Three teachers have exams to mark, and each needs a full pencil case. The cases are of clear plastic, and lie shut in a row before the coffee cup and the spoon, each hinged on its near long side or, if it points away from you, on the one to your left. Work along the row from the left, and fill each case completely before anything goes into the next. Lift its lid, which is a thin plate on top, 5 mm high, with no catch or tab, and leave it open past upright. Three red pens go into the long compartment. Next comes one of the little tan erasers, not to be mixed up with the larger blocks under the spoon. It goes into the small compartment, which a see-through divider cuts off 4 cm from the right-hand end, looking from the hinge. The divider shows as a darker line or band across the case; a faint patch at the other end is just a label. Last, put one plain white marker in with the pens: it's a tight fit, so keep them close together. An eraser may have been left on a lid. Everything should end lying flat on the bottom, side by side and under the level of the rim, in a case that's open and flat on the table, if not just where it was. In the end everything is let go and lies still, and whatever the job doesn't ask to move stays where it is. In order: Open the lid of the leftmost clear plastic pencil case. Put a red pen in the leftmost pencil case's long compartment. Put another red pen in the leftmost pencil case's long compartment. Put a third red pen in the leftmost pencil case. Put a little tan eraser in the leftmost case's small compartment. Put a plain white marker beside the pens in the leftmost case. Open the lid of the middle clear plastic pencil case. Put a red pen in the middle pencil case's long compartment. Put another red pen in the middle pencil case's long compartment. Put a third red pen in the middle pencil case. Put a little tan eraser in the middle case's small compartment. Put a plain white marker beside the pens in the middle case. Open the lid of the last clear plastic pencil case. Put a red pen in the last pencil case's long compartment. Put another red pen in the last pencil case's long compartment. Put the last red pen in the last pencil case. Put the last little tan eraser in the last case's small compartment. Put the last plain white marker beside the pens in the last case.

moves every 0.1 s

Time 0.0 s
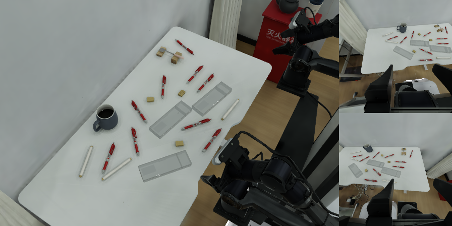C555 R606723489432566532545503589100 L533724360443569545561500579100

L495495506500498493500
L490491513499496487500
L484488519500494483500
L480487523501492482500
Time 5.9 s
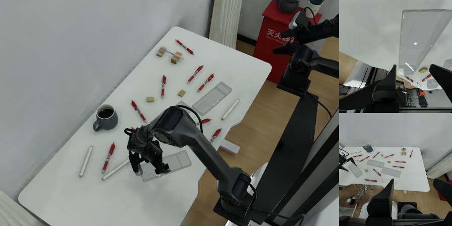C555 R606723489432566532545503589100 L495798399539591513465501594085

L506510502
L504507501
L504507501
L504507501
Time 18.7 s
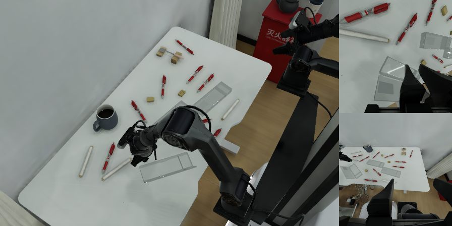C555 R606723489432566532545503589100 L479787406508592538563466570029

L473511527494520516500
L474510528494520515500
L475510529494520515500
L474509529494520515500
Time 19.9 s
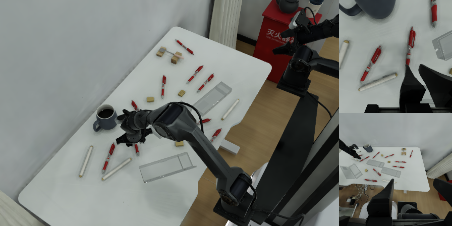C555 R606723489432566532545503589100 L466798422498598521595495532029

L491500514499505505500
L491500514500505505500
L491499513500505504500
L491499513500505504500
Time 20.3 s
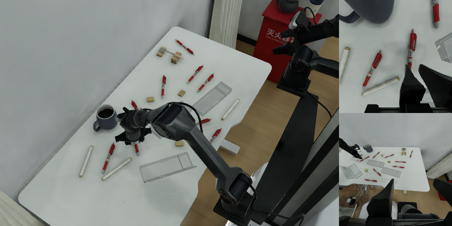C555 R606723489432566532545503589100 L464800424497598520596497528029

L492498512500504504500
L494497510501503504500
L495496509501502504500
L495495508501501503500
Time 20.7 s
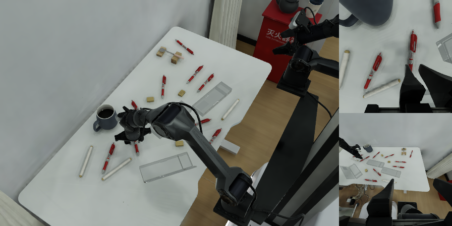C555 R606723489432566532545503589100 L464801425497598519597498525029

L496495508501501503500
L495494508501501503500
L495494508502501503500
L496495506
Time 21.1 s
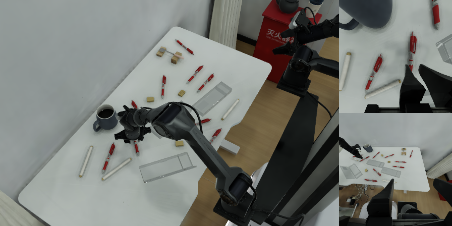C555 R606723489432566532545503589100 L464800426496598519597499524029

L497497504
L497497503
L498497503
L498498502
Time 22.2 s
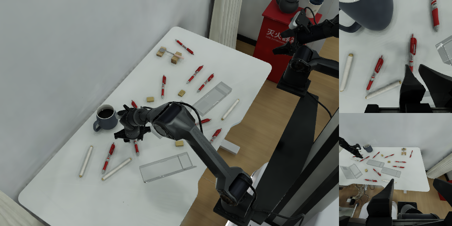C555 R606723489432566532545503589100 L463800427495598520597500524029

L500527511500499500500
L501525510
L504521505
L503515503
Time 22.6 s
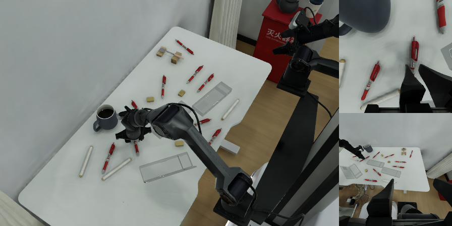C555 R606723489432566532545503589100 L463806430495598520597500523029

L500511502
L500509501
L501508500
L501508500
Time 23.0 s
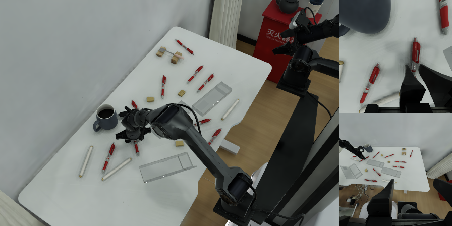C555 R606723489432566532545503589100 L463807431494598521597501524029

L502507499
L502506499
L502505499500499499471
L502506499500499499471
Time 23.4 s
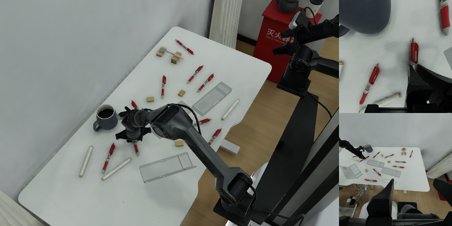C555 R606723489432566532545503589100 L463808431494598521597501524013

L502506498499499499485
L502505498499500499491
L502505498499500499491
L502505498499500499491
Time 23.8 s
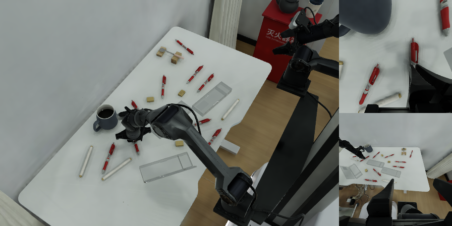C555 R606723489432566532545503589100 L463808431494598521597500525010

L502493491499498499491
L503481484498496498491
L508478481497489497491
L509475484497483498491
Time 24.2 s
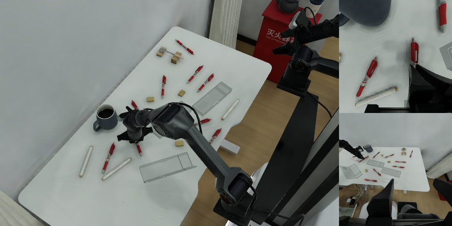C555 R606723489432566532545503589100 L465805428495598519595499532010

L509478484497479498491
L511482484497477498491
L513486485497477498491
L513487487497476499491
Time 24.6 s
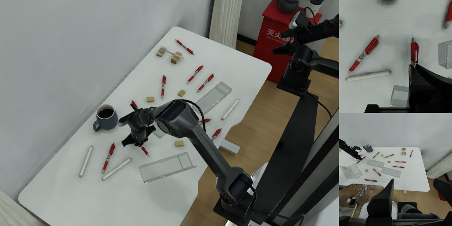C555 R606723489432566532545503589100 L469802423495599513585498552010

L511487487498476500491
L510487488498476501491
L510487487498477501491
L510488488498477502491
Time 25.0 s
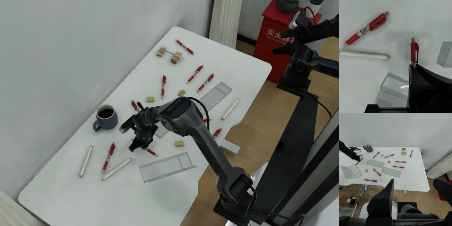C555 R606723489432566532545503589100 L474800417493600506565500576010

L510488487498477502491
L510489487499476502491
L510490487499476502491
L510491487499476503491
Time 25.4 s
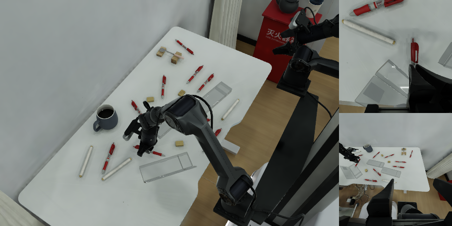C555 R606723489432566532545503589100 L479799412491600500542504591010

L511492488499476503491
L511492488499476504491
L511493487499476504491
L511493487499477504491
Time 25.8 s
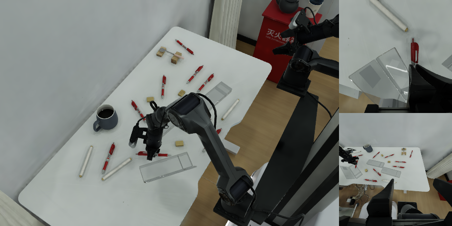C555 R606723489432566532545503589100 L484798408489599494515508599010

L511493486499477504491
L511494486498477505491
L510495487499477505491
L509496488499479505491
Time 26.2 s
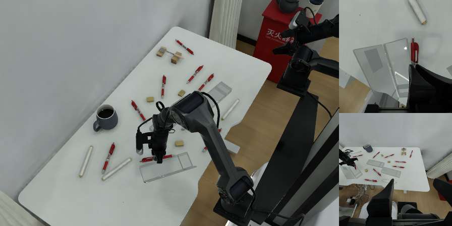C555 R606723489432566532545503589100 L488799403487598488489511599010

L506495492500484504491
L504497494500488504491
L503498495500491503491
L503499495500492503491
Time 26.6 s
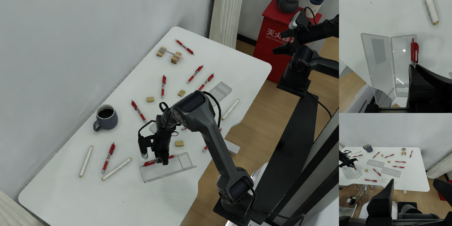C555 R606723489432566532545503589100 L490799401486598485474510596010

L504500494500492503491
L505501494499492502491
L504501494499494502491
L502500495499497501491
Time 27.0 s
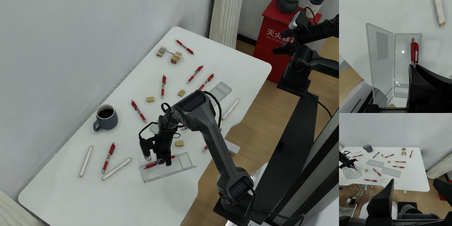C555 R606723489432566532545503589100 L491800400485598484465510593010

L501499496
L501498497
L501498497
L501498497
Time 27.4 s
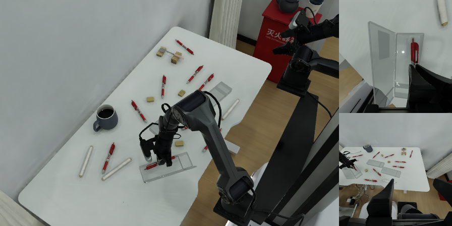C555 R606723489432566532545503589100 L491800399485598483465510593010

L500498499
L499497500
L499497500
L499498500
hold
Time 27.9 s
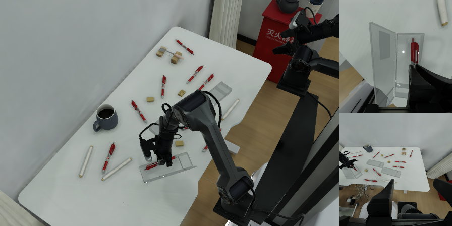C555 R606723489432566532545503589100 L491800399485597484465510593010

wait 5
L496502501500502501491
L493505502500504501491
L493508502
L495512503501501500491
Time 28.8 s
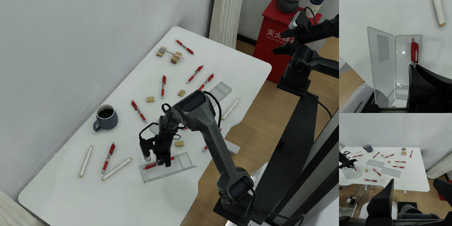C555 R606723489432566532545503589100 L490801399484597483468511594010

L496514503
L496514503
L496513503
L496512503
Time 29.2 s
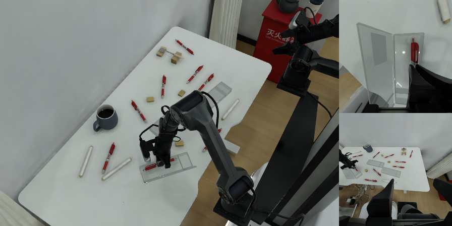C555 R606723489432566532545503589100 L490804400484597484469511595010

L496509503
L496510502
L496511502
L496509502
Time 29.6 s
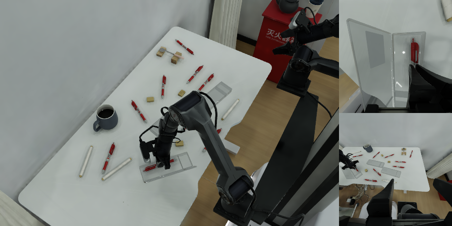C555 R606723489432566532545503589100 L490807400484597484469511595010

L497506502
L497504502
L497503502
L497503502
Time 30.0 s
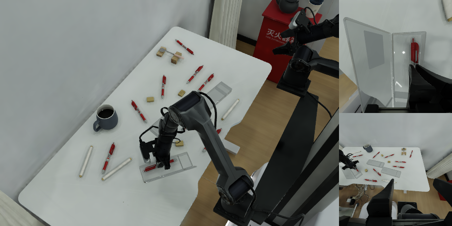C555 R606723489432566532545503589100 L490807400484597484469511595010

L497504502
L498503501
L499503501
L500503500
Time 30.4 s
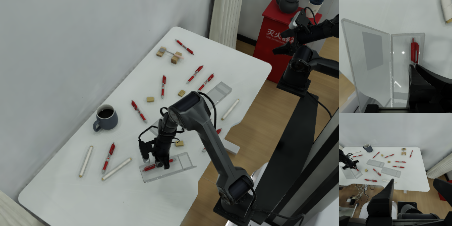C555 R606723489432566532545503589100 L489807400483597484468510594010

L500502500
L501502499
L501502499
L501502499
L501502499
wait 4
L501501499500499500514
L501501499500499500506
hold
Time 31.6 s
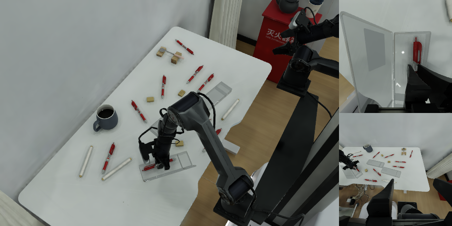C555 R606723489432566532545503589100 L489808400484597484467510594017

L499497501
L500497500
L500497500
L499498500
L501493501
L502489501500501500500
L503480501
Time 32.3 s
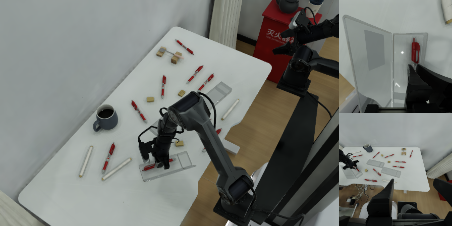C555 R606723489432566532545503589100 L489807401483598486467508594016

L505474501
L510471507
L515470513500501498500
L522476521501500497507
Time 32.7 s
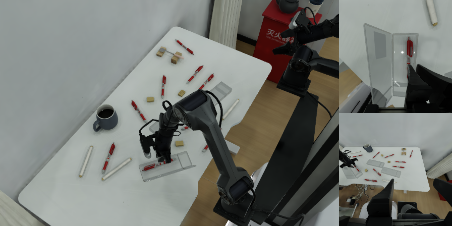C555 R606723489432566532545503589100 L491798404484598486467508594017

L527482527502500497507
L530489531503499496500
L531493533503499496500
L530494534503499496508
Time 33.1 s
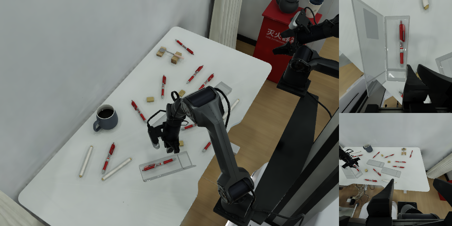C555 R606723489432566532545503589100 L500795413487599489467506594024

L531494534503499496508
L531496533503499496500
L532498532502498496500
L532500532502498496500
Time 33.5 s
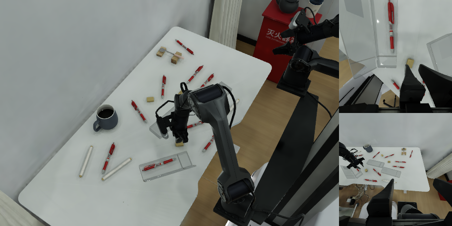C555 R606723489432566532545503589100 L509793425490599493466503594029

L532502531502498496500
L532504531503498495500
L532505532503498495500
L532506532502498496500
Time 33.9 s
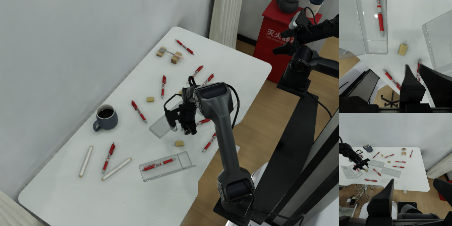C555 R606723489432566532545503589100 L518795436494600497465501594029

L531505530502499496500
L524503521501499497500
L520504517501499497500
L518504516501499497500
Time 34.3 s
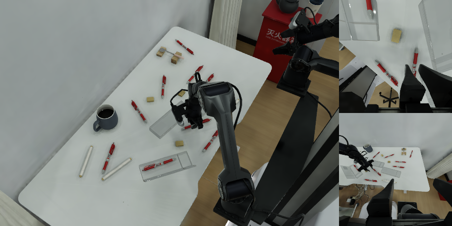C555 R606723489432566532545503589100 L525797443497600499464500593029

L517505516
L515503512
L513503510500499498500
L511504508
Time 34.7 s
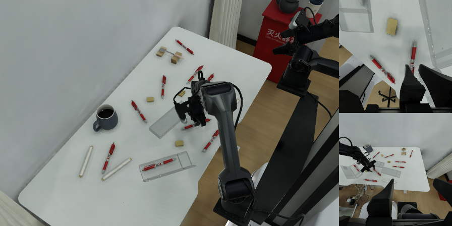C555 R606723489432566532545503589100 L528798447498600500464499593029

L510504508
L510504507500500498500
L510503507
L510503507
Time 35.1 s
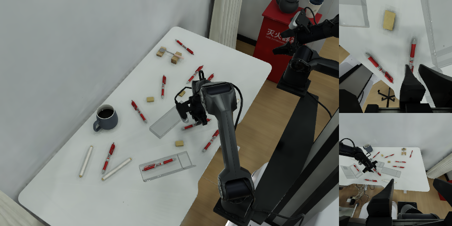C555 R606723489432566532545503589100 L529800449499600501463499593029

L509502507
L507501504
L506500502
L505500501
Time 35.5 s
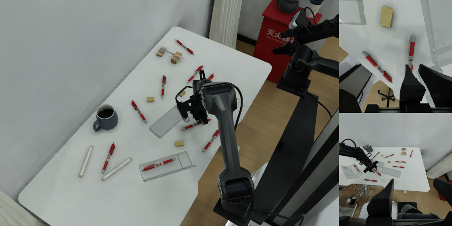C555 R606723489432566532545503589100 L530800451499600501463499593029

L505500501
L506500500
L505499500
L504499500
L503499500
hold
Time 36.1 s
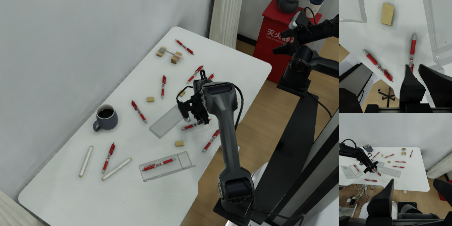C555 R606723489432566532545503589100 L532800451500600500463500593029

hold
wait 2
L496514502
L492528503501501500500
L492528503
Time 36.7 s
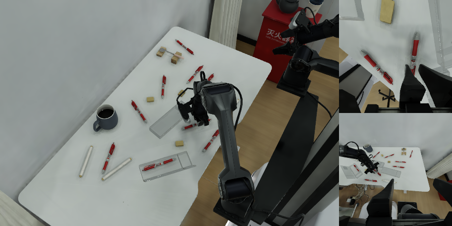C555 R606723489432566532545503589100 L532803451500600499463501593029

L492521503
L493510504
L493504504
L495503503
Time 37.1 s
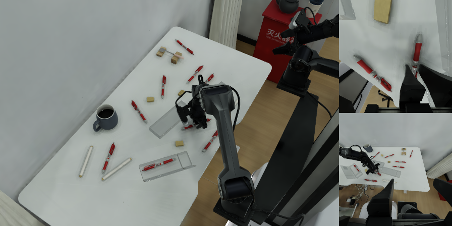C555 R606723489432566532545503589100 L531809451500600499464501593029

L495504503
L495503503
L495502502
L495502502502500500471
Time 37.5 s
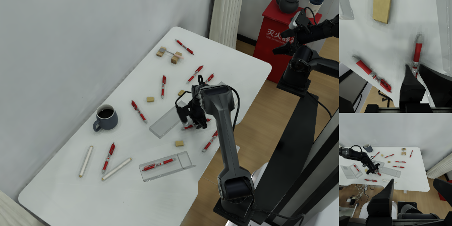C555 R606723489432566532545503589100 L531809451500600499464501593022

L495501502502500500471
L496501502501500500485
L497501501501500501491
L497501501501500501491
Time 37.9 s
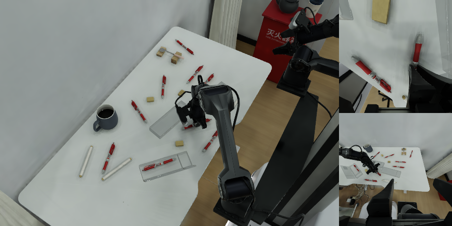C555 R606723489432566532545503589100 L530809451500600500464500593010

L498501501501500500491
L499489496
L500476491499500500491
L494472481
